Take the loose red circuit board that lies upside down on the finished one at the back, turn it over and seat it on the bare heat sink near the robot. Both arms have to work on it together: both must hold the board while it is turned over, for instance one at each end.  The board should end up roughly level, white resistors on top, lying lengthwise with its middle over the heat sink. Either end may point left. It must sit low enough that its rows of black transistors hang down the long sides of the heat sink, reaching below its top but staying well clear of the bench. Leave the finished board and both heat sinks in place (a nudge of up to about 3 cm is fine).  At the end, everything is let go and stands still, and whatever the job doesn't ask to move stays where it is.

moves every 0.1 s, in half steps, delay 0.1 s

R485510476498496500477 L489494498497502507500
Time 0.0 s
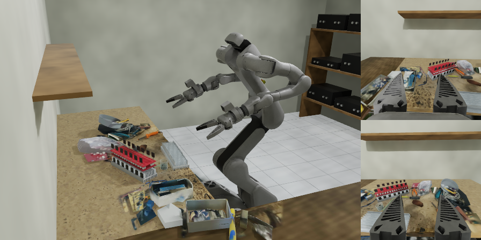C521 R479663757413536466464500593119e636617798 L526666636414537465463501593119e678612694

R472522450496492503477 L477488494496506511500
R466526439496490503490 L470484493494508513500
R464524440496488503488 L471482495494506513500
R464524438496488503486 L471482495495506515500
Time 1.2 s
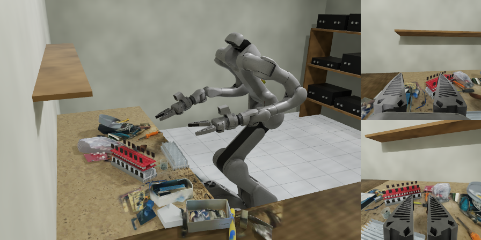C521 R461679723420530448447504585048e611647794 L511658632404510473473502596119e670627686

R467520435501490504485 L478480492497504515500
R470520437501492504493 L478480492499504515500
R472524436500492502500 L480478492497504515500
R470520437501492504500 L480478492497504515500
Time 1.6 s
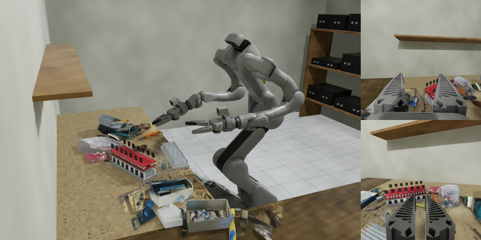C521 R457683712422529444442503582032e603653791 L508655631403501475475501597119e667632684

R468518439501492504500 L480480492498504513500
R470518437501492504500 L480478492498504513500
R471518432499490504500 L482478489497504515500
R473518434499490504500 L482478489497504515500
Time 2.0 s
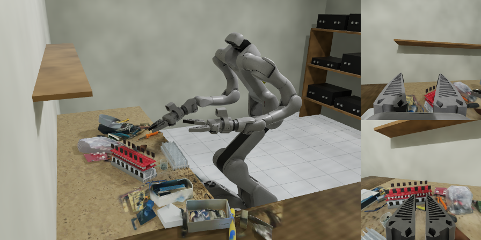C521 R452688699425528440438502578032e594657787 L504651630403492478478500598119e663637681

R473518434501492504500 L482478489497504515500
R475518433501492504500 L482478491497504515500
R476514439498492502500 L484480491498504513500
R482506461498494502500 L489484494500502508500
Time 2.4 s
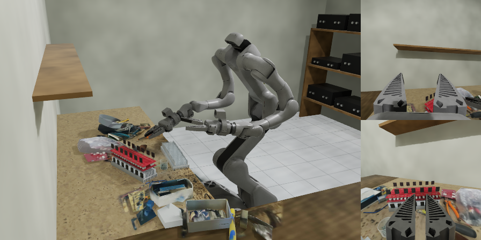C521 R448693687429527435433501574032e585660782 L501648628403483481480500598119e658642678

R485504466500494502500 L491486496500502508500
R489506463 L491488496500502508500
R489506465500496502500 L491488496497502507500
R489504474 L494490499499502506500
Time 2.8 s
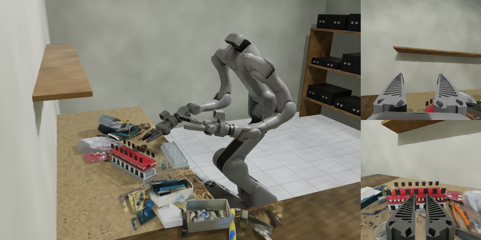C521 R445696680431527433430501572032e579662779 L499645627404478482482500598119e655645676

R490502480498496502500 L496492499
R492500481 L496494499499502504500
R495500485 L496494501
R497500484 L496494499
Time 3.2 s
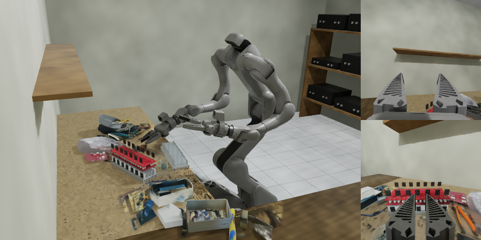C521 R444697676432526432429500571032e577662777 L498644626405475483483500598119e653646675

R497500486 L496494499
R495498487500498502500 L498494498501500504500
R494500489 L498496498
R494498491 L498496500
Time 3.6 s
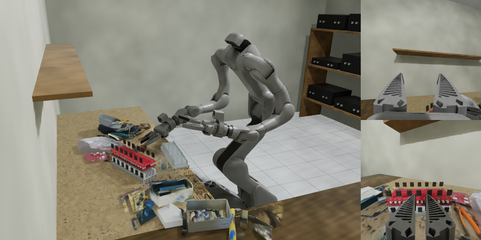C521 R443697674432526431429500570032e575662776 L498643626405474483483500598119e652647675

R497498494
R499496496
R499496496
R499496496
R500496498
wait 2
R491506483
R484510470500498500500
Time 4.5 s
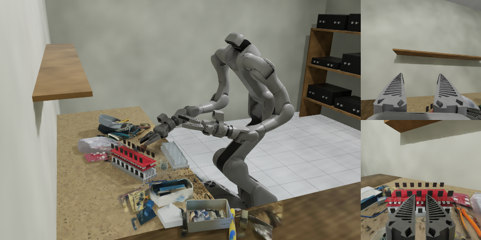C521 R443698672433526431428500570032e574662775 L498643626405473483483499598119e652647675

R483508475
R482504481
R484506483
R488502490
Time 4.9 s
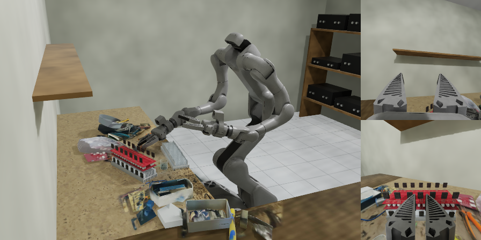C521 R440699668433526430428500569032e570662772 L498643626405473483483499598119e652647675

R491502494
R490504492
R490504492
R491502494
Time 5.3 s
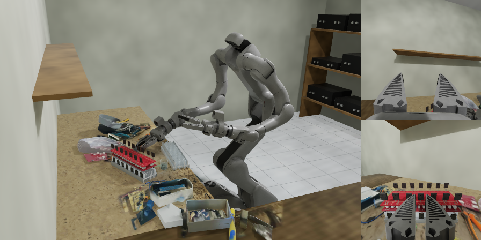C521 R438700666433526430428500569032e568662770 L498643626405473483483499598119e652647675

R491502494
R493502493
R493500495
R495502497
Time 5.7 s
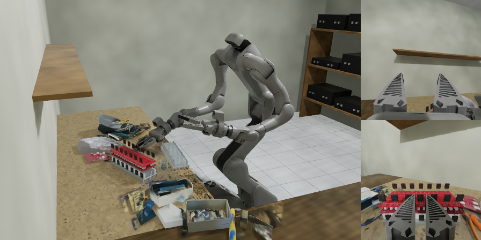C521 R437701665433526430428500569032e566662769 L498643626405473483483499598119e652647675

R495502497
R495502497500500500468
R498500498500500500468
R500500500500500500481
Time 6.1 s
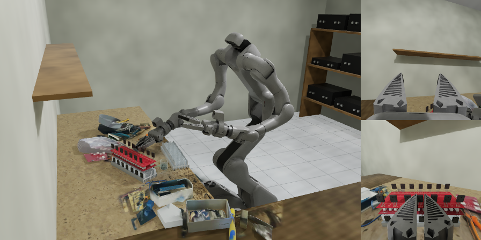C521 R436701664433526430428500569021e566662768 L498643626405473483483499598119e651648675

R500500500500500500481
R500500500500500500481
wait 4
R500480500 L494490503499504506500
R500460500 L489478506498506513500
R503440504 L487480505498504513500
R507432505 L488482502498504511500
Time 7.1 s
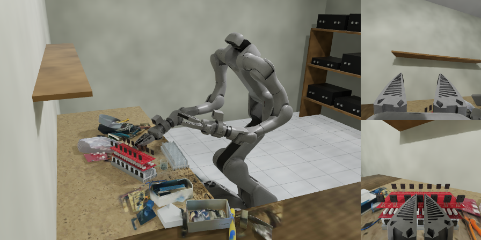C521 R436695664433526430428499569021e566662768 L496640627406468486485499599119e649649674

R505428507498498500490 L490484502500504508500
R505456505 L492492501
R507460517496496501490 L493494503499502504500
R513448526496494501490 L493492503499502506500
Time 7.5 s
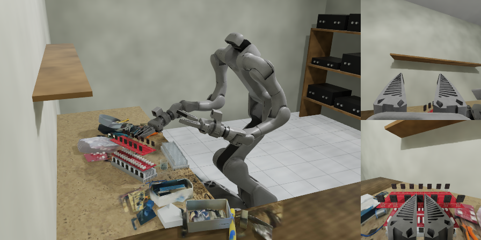C521 R437683665434524429427500568021e567662770 L495637628408463488487499599119e646651672

R516434530494492503490 L492488501500502508500
R514462518496494501490 L496492501
R515468528494494503490 L496494501499502504500
R524456538493490503490 L494492501499502506500
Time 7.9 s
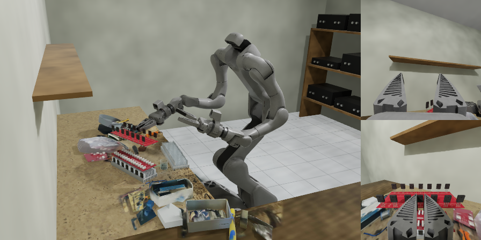C521 R439673669437521426424501565021e568663774 L494635628410458489489499599119e643653671

R527444544491488506490 L492490501499502506500
R519464527494490503490 L494494501
R522468528495490505490 L496496501499502504500
R528456539491488506490 L494494503499504504500
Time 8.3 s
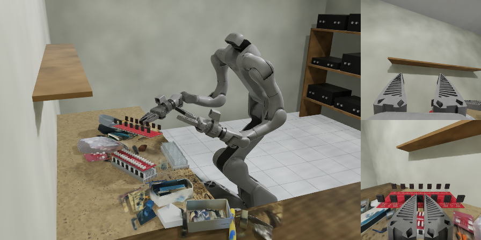C521 R443664676441515420420502560021e570663781 L493633629411455491490499599119e640654670

R532448549489486506490 L493490503499504506500
R522470530493490505490 L494494501
R524470530495490505490 L496494501
R530458539493486503490 L494492503501502504500
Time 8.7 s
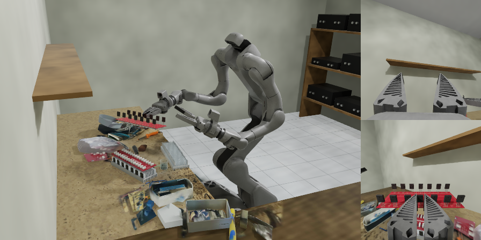C521 R448656684448508415415502552021e571663788 L492630629413451492492499600119e638655669

R534450549491484506490 L493492503499502506500
R524468530493490505490 L496496501
R524468528495490505490 L496494501499502504500
R531454535493486503490 L494490503501502506500
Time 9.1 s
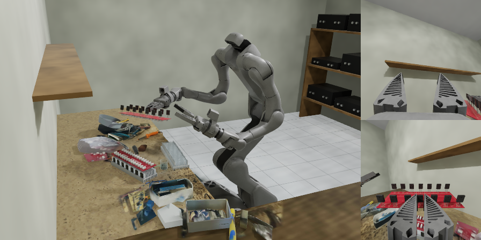C521 R453648691455502411411502545021e571662793 L491629630415448494494499600119e635656668

R533444543493484505490 L493488503499502506500
R523466526496490503490 L496494501
R520460519498492502490 L494492501501502504500
R525444522498490500490 L493488503501504506500
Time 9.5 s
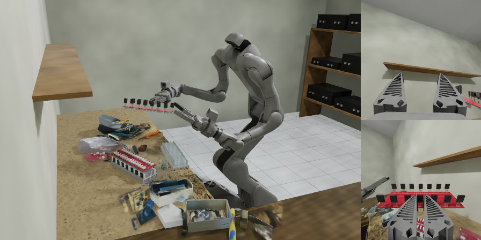C521 R457640697461498408408501539021e570662797 L490626631416445495495499600119e633657668

R527434525498488500490 L493484505500504508500
R519458515500492500490 L494492503
R518454507500494500490 L494490503499502504500
R520438508502492500490 L493486503499502506500
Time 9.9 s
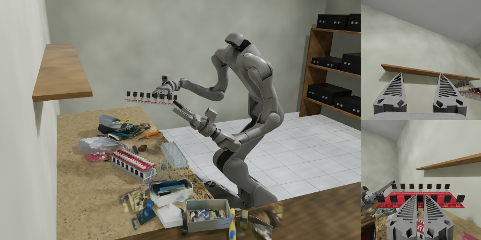C521 R460631701466498406406502534021e566661800 L489623632419442497497499600119e629658667

R524424510502490500490 L491482506500504508500
R517452505500494500490 L494490503499502506500
R516452501500494500490 L494488503499502506500
R519438503502492500490 L493484505500504508500
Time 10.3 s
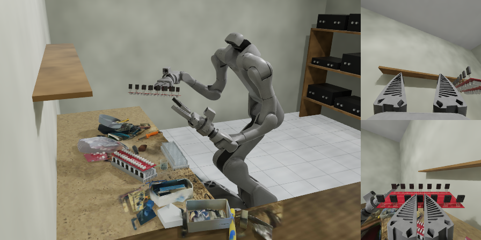C521 R464619702471498404404503529021e558660802 L488620633422437499499499600119e625660665

R522424500502492500490 L491480508500504510500
R514450499 L493488503
R511450496502496500490 L493486505499502506500
R515438493502494500490 L493480507500504508500
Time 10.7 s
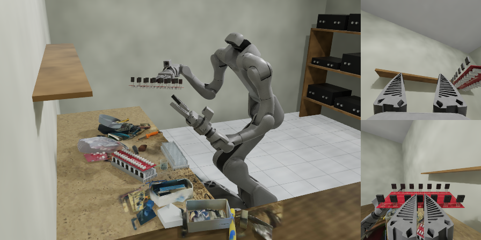C521 R467609702475500403403503525021e550659802 L487617634426433501501499600119e621660664

R518424488502494500490 L492476510500504508500
R511450494 L495486505
R510448490500496502490 L495486505499504506500
R515438485500494498490 L494478509500504510500
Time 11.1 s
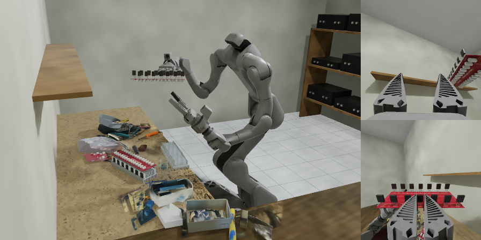C521 R470598700478501402403504522021e537656799 L486613636429429503504500600119e618661664

R517424481e415464484 L490472512500504510500
R510448488e448472506 L493484507499502506500
R504454489500498502490 L495482507500504508500
R508444480500496498490 L494474511500506510500
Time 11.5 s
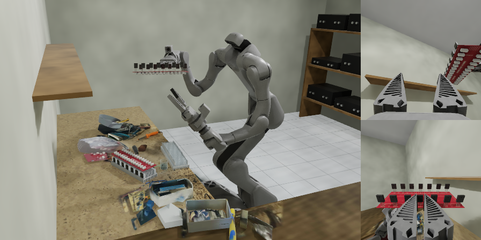C521 R473586696481501402402506519021e523650796 L485608638435425505507501600119e612662663

R515428473499496496490 L491468516500506510500
R511450482e452460513 L494480509499502506500
R504442477502502498490e441442519 L492468514498504513500
R511416459503500493490 L490450524499508518500
